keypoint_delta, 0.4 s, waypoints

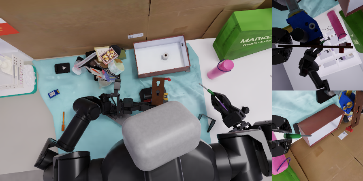R 378 952 130, -48 31 82, 44 -72 53, 13. L 98 960 74, 100 1 -3, 0 -90 -43, 5. Camera 1116, 0 99 16, 100 0 0

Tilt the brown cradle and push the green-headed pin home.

R434503544446470459425484445 L500500500501505502501495498
